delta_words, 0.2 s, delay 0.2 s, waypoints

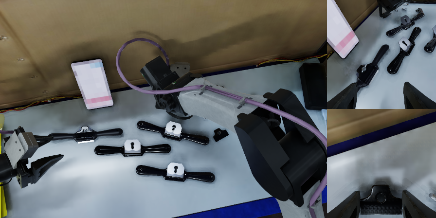R 38 721 366, 8 88 46, 99 -3 -12, 44. L -262 629 185, 74 44 51, 57 -1 -82, 49. Camera 739, 0 91 42, 100 0 0

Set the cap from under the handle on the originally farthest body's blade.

R left 23 up 67 near 23 tipaway 1 tipleft 1 close 5 L right 0 tipaway 0 open 1
